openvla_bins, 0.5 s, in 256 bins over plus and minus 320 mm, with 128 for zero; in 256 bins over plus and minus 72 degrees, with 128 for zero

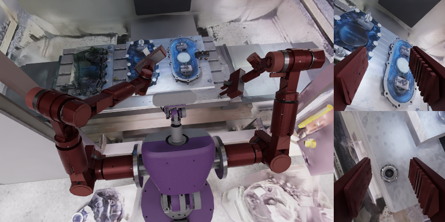R 357 -129 1213, -44 29 85, 27 -86 43, 37. L -76 -309 1019, 2 -53 85, 80 -50 -33, 41. Camera 1099, -2 -45 -89

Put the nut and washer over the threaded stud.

128 133 138 128 129 129 103 128 128 128 128 128 128 113
